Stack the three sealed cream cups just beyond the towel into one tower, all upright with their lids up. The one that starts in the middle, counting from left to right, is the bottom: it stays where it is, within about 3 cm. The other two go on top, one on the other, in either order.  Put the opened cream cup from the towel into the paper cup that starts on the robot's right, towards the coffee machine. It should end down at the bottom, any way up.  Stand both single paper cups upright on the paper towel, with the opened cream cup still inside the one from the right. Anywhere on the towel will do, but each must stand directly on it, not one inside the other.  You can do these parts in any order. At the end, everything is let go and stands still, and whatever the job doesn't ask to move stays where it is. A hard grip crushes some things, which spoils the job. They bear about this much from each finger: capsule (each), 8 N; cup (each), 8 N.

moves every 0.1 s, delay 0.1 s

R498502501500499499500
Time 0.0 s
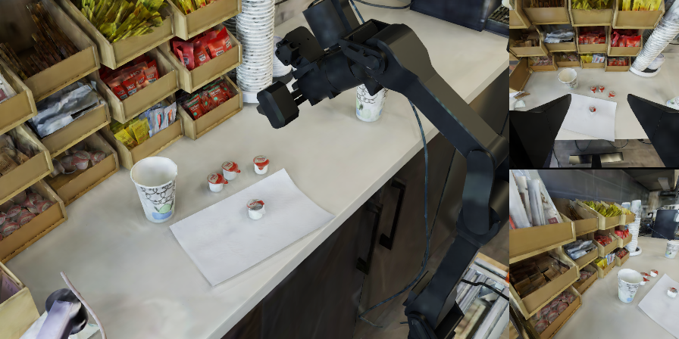C541 R508645459442565550566501575085

R494506505500496496500
R487515510500492492500
R481523515501488490500
R477530519501485488500
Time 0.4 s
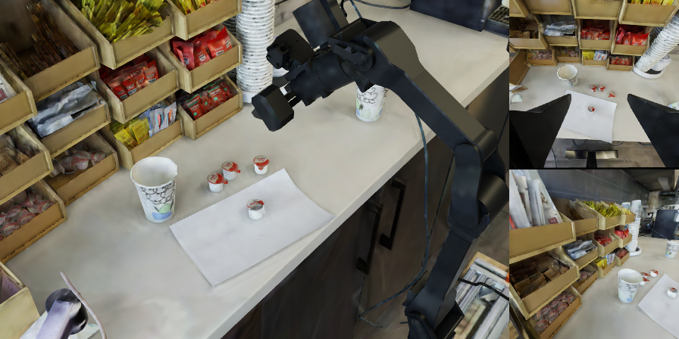C541 R503650462444570544558495581085

R475536522500481486500
R474542523499479486500
R475547524498478487500
R476550523498476488500
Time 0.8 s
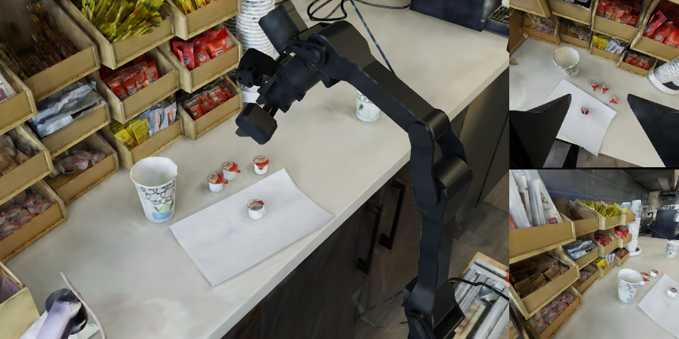C541 R493667471447581527531489594085

R479550522498476490500
R482550520497478492500
R485548517497479495500
R489543514497482497500
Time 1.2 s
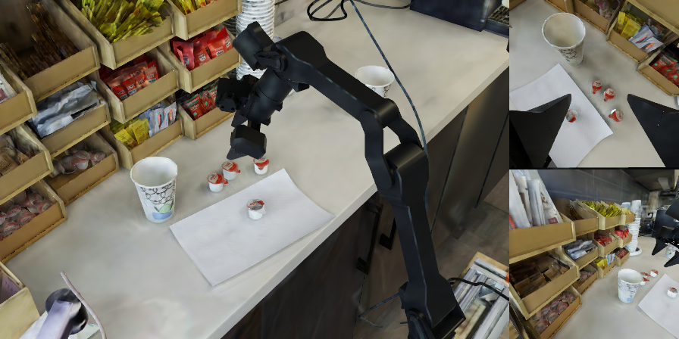C541 R486688479451587506499493600085

R492536512498485498500
R494526508499489499500
R497516505499493499500
R499505502500497500500
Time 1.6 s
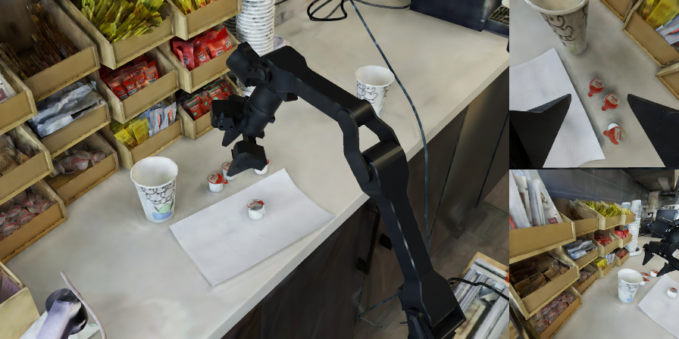C541 R483699482452588496484496599085

hold
hold
hold
hold
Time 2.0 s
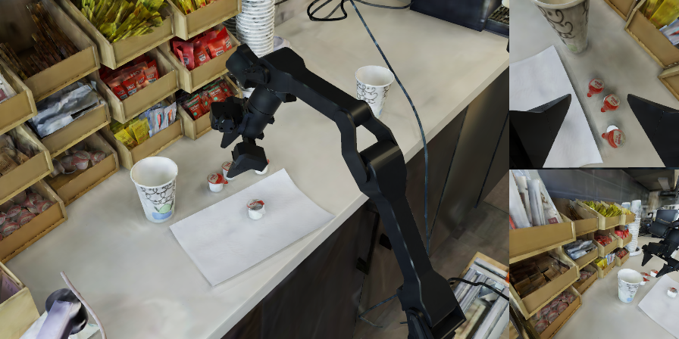C541 R483700483452588495482496598085

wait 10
R494510500
R483528498
R482533497
R490521497
R499505500
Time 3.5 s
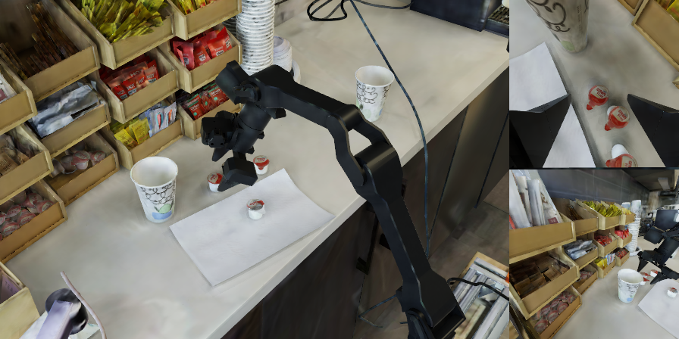C541 R478709481452588495481495598085

hold
hold
hold
hold
R500501501500500499460
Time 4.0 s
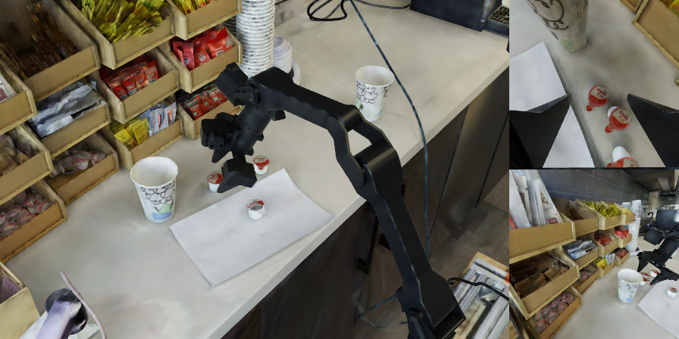C541 R478709482452588495482495598085

R499501501500500500460
R499501500500500500474
R499502499499500500495
R498501499500500500509
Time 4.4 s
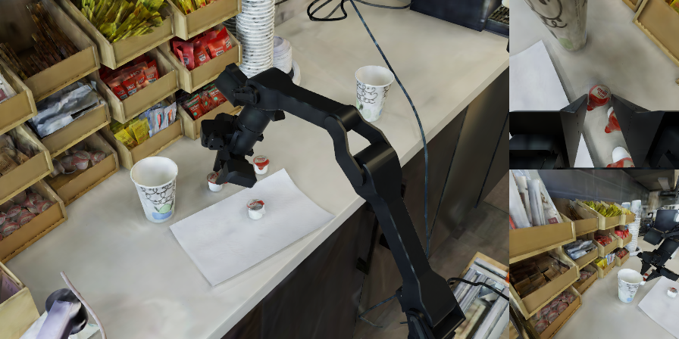C541 R478710482452588495482496598047

R499501500
R498503501
R498503501
R497504501500500500495
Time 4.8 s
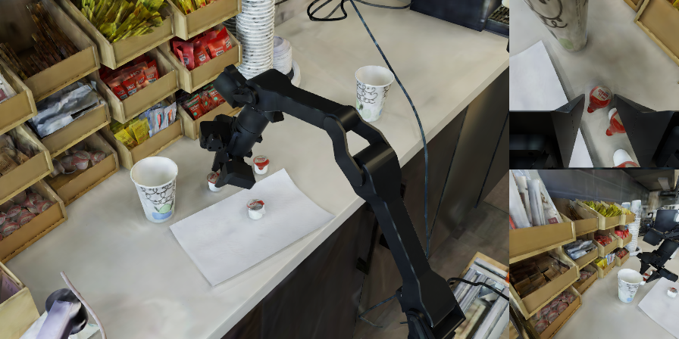C541 R477711482452588495482495598044

R497506501500500500495
R497506500
R498504500
R499502500500500500495
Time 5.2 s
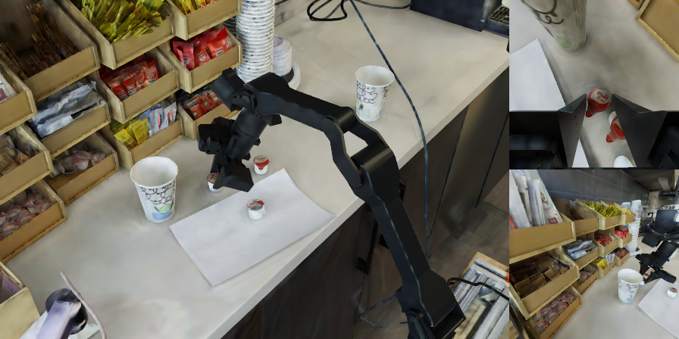C541 R476713482452588495482495598038

R499500500500500500495
hold
hold
hold
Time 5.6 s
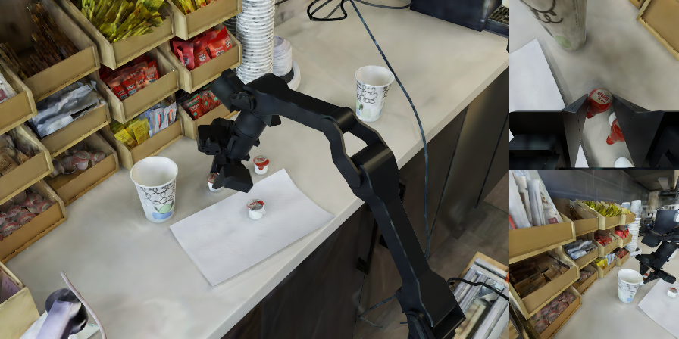C541 R476713482452588495482495598034

hold
R500498500
R500495500
R500492500
R500490500
R500489500
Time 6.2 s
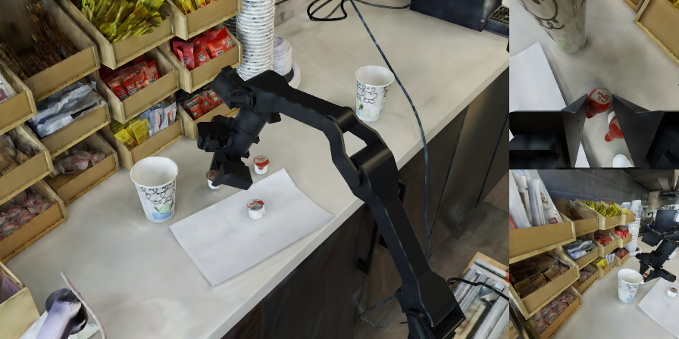C541 R476710482452588495482495598034

R500489500
R500489500
R500489500
R500489500
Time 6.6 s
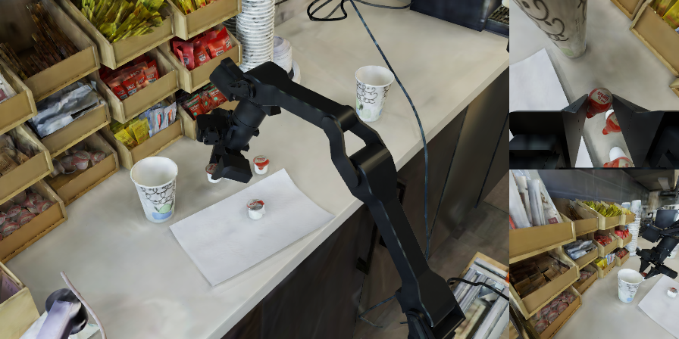C541 R476706482452588495482495598034

R500489500
R500494500
hold
hold
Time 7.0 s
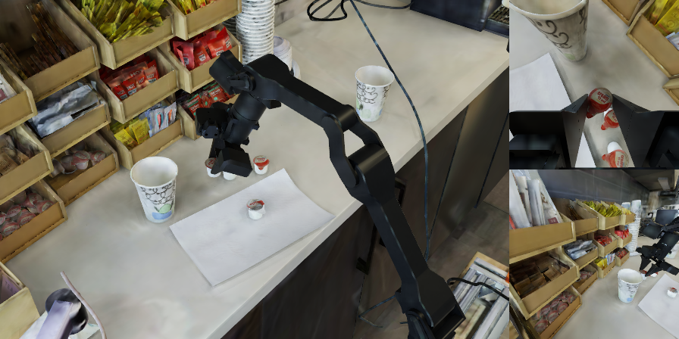C541 R476703482452588495482495598034

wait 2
R508500511500505500500
R523501531499515500500
R528501536500518500500
R516500520500510500500
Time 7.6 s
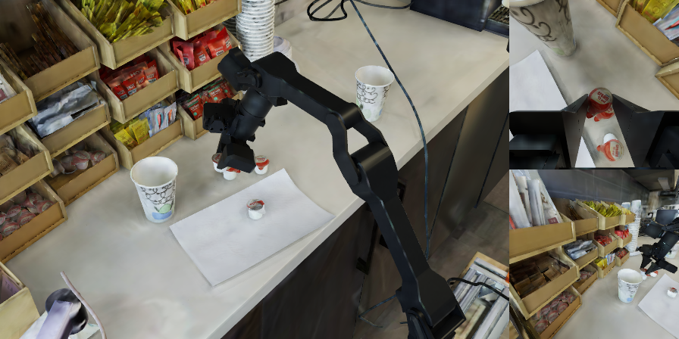C541 R483703491453588503498496600034

R503500504
R499498499
hold
hold
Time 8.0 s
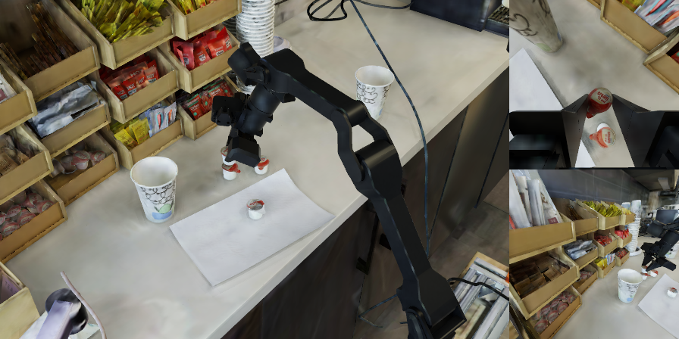C541 R484703492453588503499496600034

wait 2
R500503500
R500505500
R500505499
R500503499
R500503499
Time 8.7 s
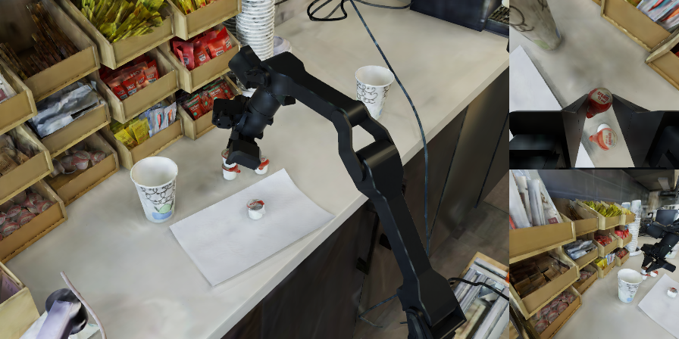C541 R484705492453588503499496600034

hold
R499500500500500500511
R499500500500500500511
R500500500500500500506
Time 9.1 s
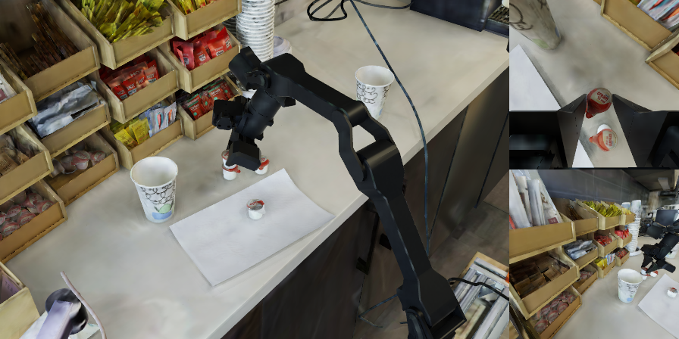C541 R484705492453588503499496600046

R500500500
hold
hold
hold
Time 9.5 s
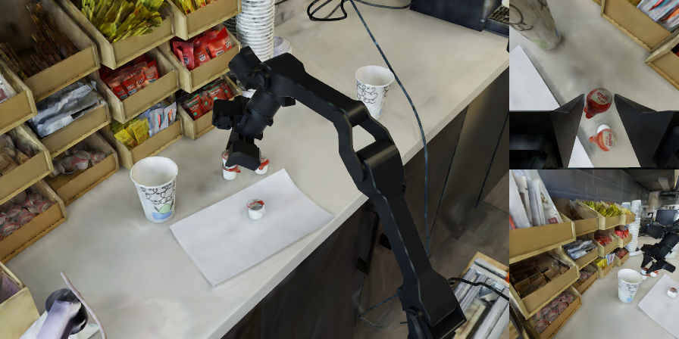C541 R484705492452588503499496600045

hold
R500497500
R500495500
R500492500
R501492499
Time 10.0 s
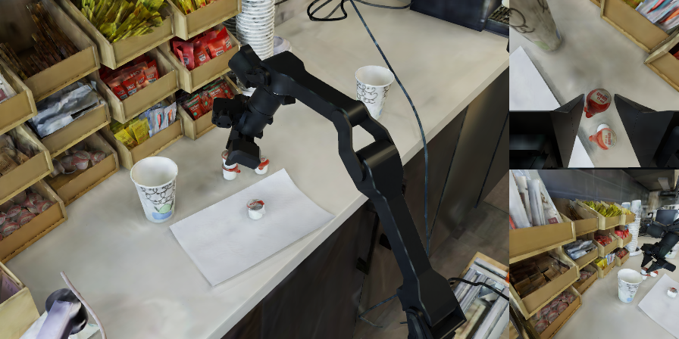C541 R484704492452588503499496600045

R501490499
R500491500501500500500
R499494500
R500498500
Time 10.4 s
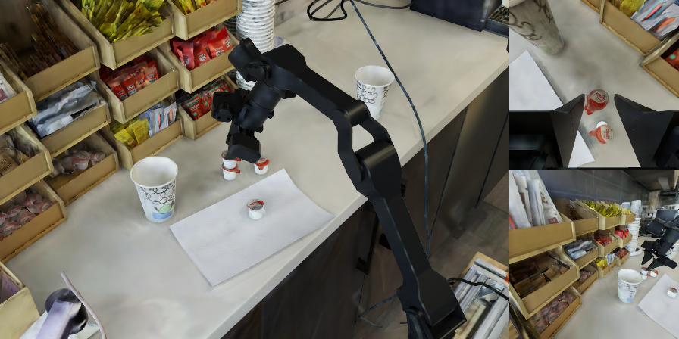C541 R484700492452588504499495600045

hold
hold
R501499500500501500500
R503499500499505499500
R506500500498511499500
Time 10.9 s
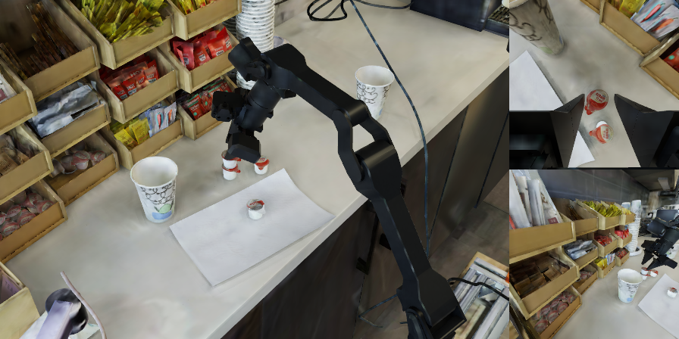C541 R484700492453588505501495600045

R508501500497516498500
R511500500497520498500
R515500500497524497500
R517499500498527498500
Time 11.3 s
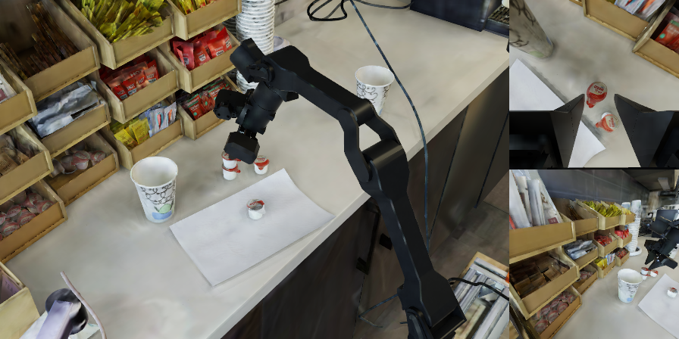C541 R488700492459590514528498596045

R518500499498528499500
R519500498498529501500
R519500498499529502500
R519499498500528502500
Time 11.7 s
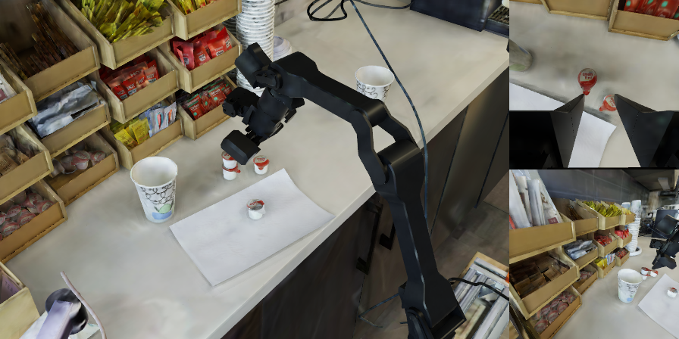C541 R496700491469591527563499578045

R519499498501526503500
R517500497501523503500
R514500497501519503500
R511499498501514502500
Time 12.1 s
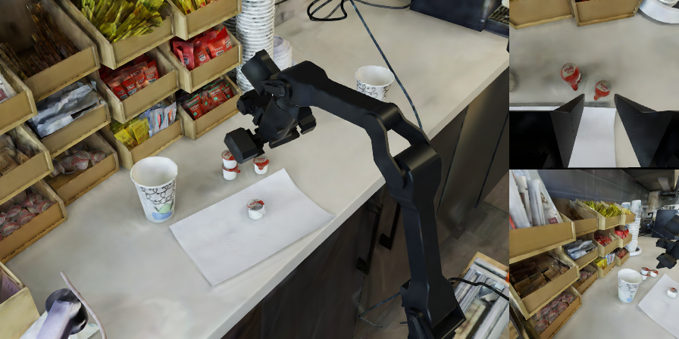C541 R502700490476590537583499556045

R507499499501508502500
R502500499501503501500
R501500500
hold
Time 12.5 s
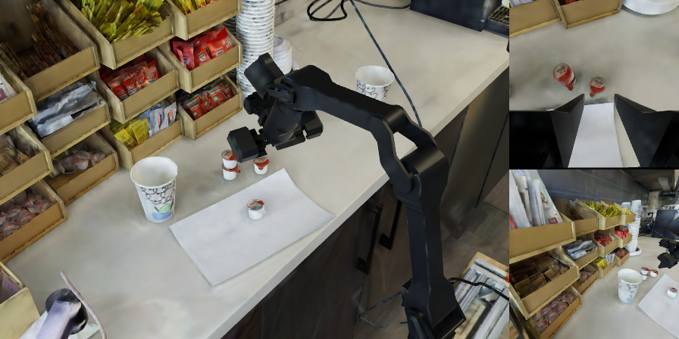C541 R504700489479589541588499547045

hold
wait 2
R496511506
R491531516
R491538519
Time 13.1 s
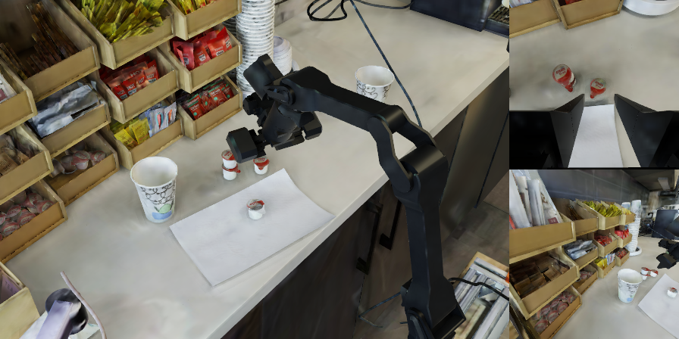C541 R503702491479589541588499547045

R496524510
R499506502
hold
hold
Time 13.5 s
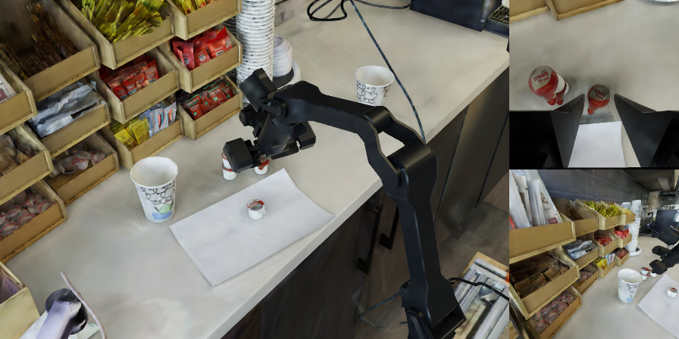C541 R502710495479589541588499547045

hold
R499502501
R499505503
R499505503500500500494
R498505503500500500494
R499505502
R500504501
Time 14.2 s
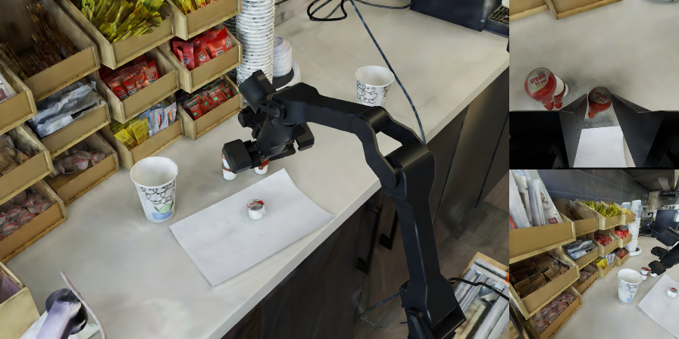C541 R501712496479589541588499547037

R500501501500500500496
hold
hold
hold
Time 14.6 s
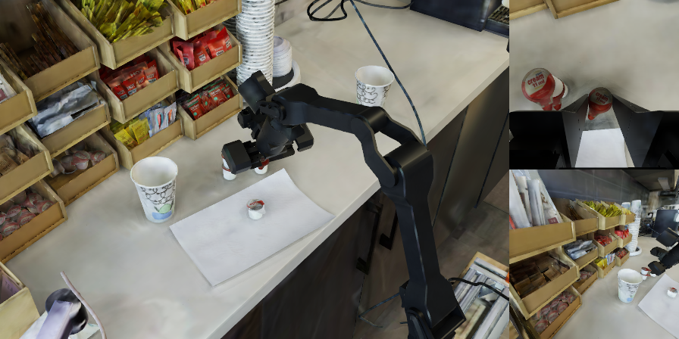C541 R501713496479589541588499547034

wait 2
R501499500
R500496500
R500492500
R500489500
R500487500
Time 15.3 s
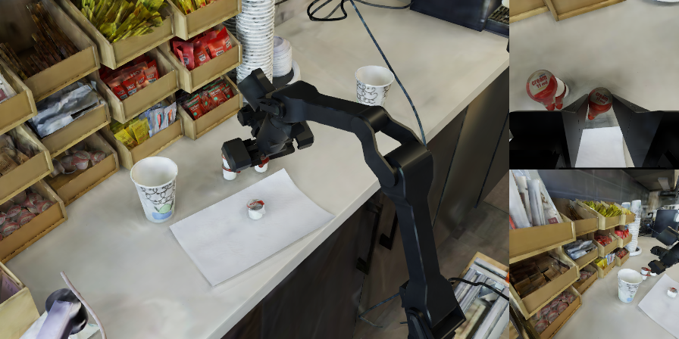C541 R501711496479589541588499547034

R500488500
R500488500
R500488500
R500489500
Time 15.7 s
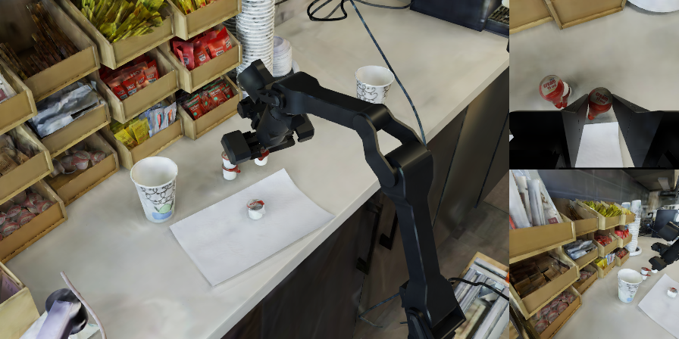C541 R501706496479589541588499547034

R500488500
R501488500
R500488500
R500488500
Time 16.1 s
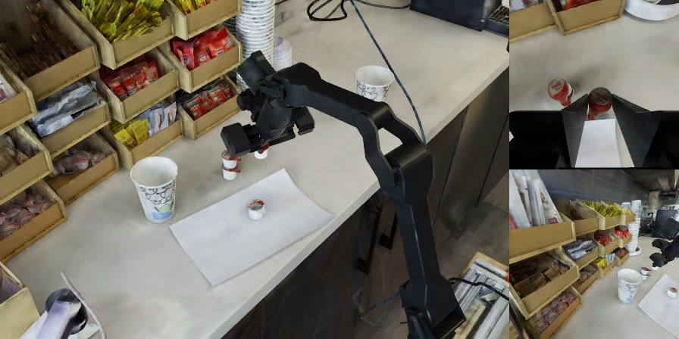C541 R501701496479589541588499547034

R500488500
R500488500
R499489500
R500493500
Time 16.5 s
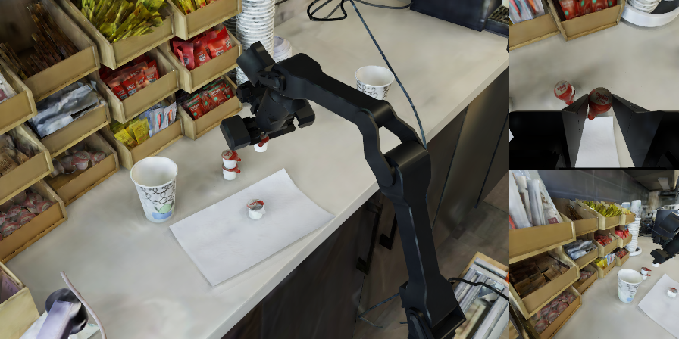C541 R500696496479589541588499547034

R500497499
hold
hold
R490500498
R466500494
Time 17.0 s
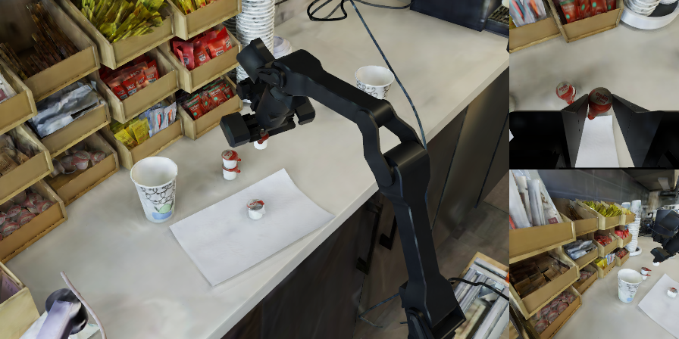C541 R500696496479589541588499547034

R448500489
R456501488
R479501494
R496500500
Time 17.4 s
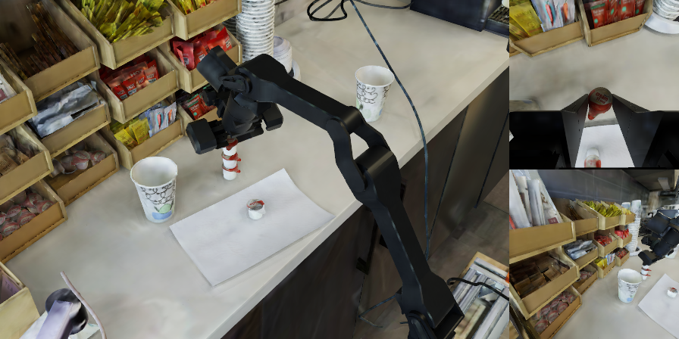C541 R483697492479589540588499548034

R502499502
hold
hold
hold
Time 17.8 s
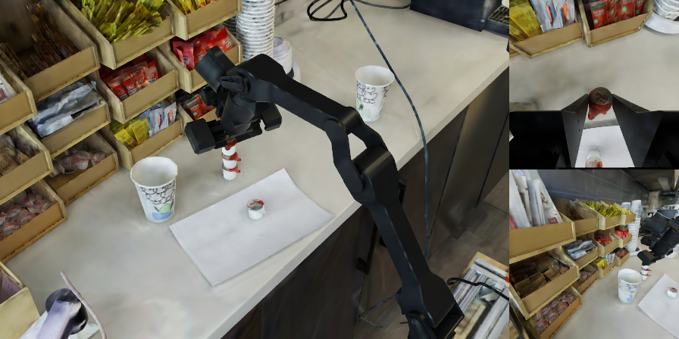C541 R484697492480589541588499547034

R500501500
R500504500
R500506500
R500505500
R500503500
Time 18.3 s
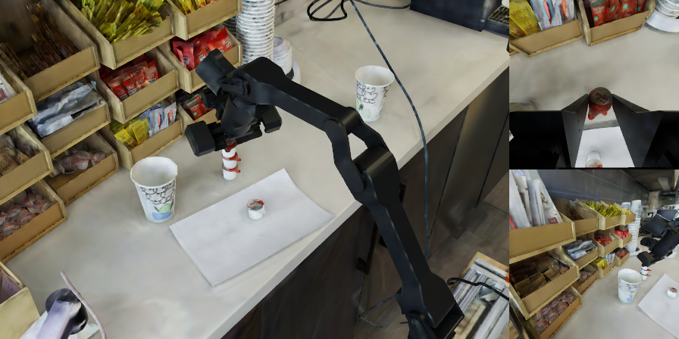C541 R484698492480589541588499547034

hold
R500501500500500500511
R500501499500500500511
R500501500500500500506
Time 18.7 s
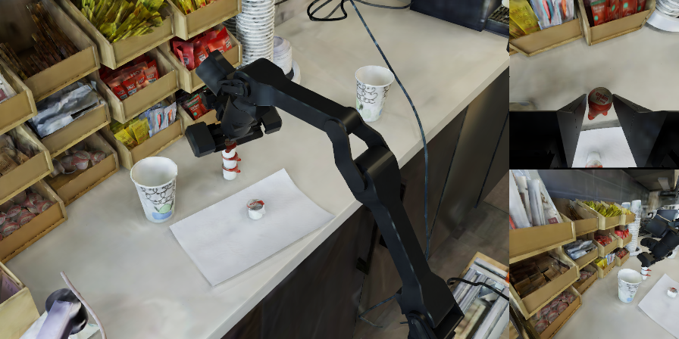C541 R484699492479589541588499547046

hold
hold
hold
R500497500500500500540
R500495499499500500540
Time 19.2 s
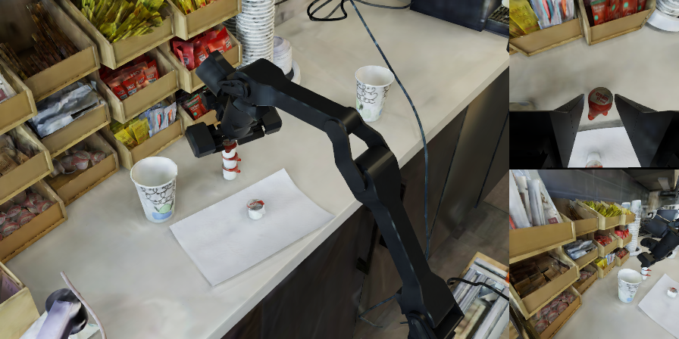C541 R484698492479589541588499547059

R499492500500500500527
R499491500500500500506
R500490500
R500490500501500501500
